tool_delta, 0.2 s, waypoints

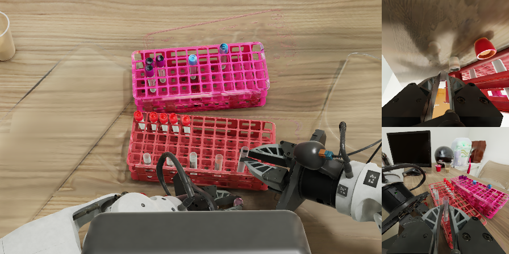R 76 737 321, -79 40 45, 50 0 87, 12. L 68 839 275, 65 66 38, -49 -1 87, 15. Camera 859, -1 89 45, 100 1 0

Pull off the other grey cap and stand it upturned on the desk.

R480501508500500501488 L505498503500501500485
